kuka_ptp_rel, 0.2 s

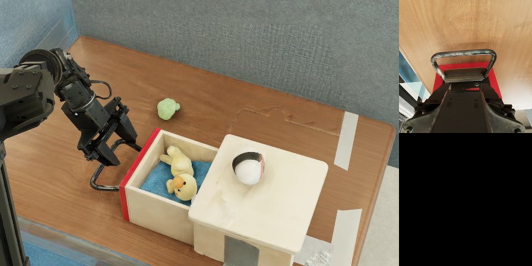R joints 26 14 24 -29 63 -48, 284 62 86, 4 -49 -87, 100 -1 5, 39. Camera -190 -299 800, 58 29 -76, 44 -90 0

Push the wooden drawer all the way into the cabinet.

PTP_REL {A1 -1.36, A2 1.41, A3 2.11, A4 -2.93, A5 -2.95, A6 -1.15}
GRIP(39.8)
